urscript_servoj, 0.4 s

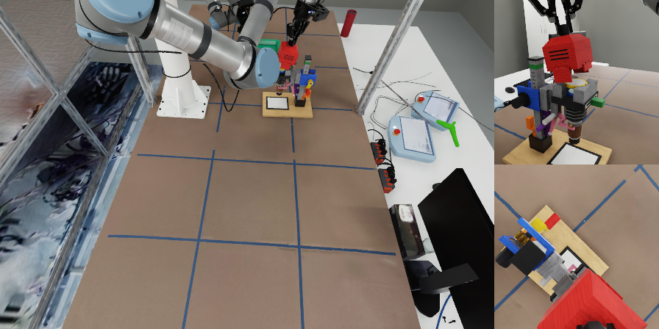R joints 49 -13 75 -131 128 88, 551 9 381, -18 -5 -98, -66 -73 16, 23. L joints -25 -87 -107 -186 -85 -21, 376 229 266, 46 -82 -34, -88 -48 -1, 37. Camera 410 -1103 1005, -3 57 -82, 100 6 1
servoj([0.8592, -0.2194, 1.3018, -2.2786, 2.2256, 1.5405]) # right
rq_move(188) # right
servoj([-0.4379, -1.5187, -1.8723, -3.2437, -1.4883, -0.3606]) # left
rq_move(146) # left

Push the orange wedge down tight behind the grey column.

servoj([0.8486, -0.2343, 1.2995, -2.2530, 2.2219, 1.5529]) # right
rq_move(254) # right
